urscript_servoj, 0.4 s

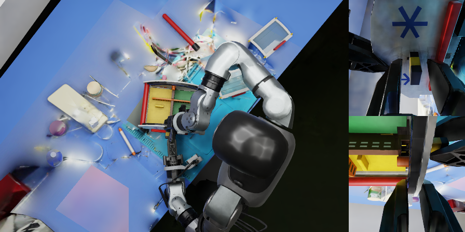R joints -92 -37 85 -25 -52 -12 70, 245 26 100, 45 24 -86, -46 89 0, 10. L joints 1 32 -17 0 84 -32 31, 218 40 57, 62 -78 1, 4 2 -100, 26. Camera 130 154 1206, 10 -15 -98, -84 -55 0
servoj([-1.5975, -0.6428, 1.4823, -0.4410, -0.9144, -0.2033, 1.2244]) # right
rq_move(223) # right
servoj([0.0190, 0.5637, -0.2987, 0.0008, 1.4638, -0.5555, 0.5376]) # left
rq_move(174) # left

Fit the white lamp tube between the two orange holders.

servoj([-1.5962, -0.6420, 1.4843, -0.4418, -0.9093, -0.2065, 1.2242]) # right
rq_move(255) # right
servoj([0.0729, 0.6066, -0.2799, -0.0147, 1.4561, -0.5587, 0.5925]) # left
rq_move(170) # left
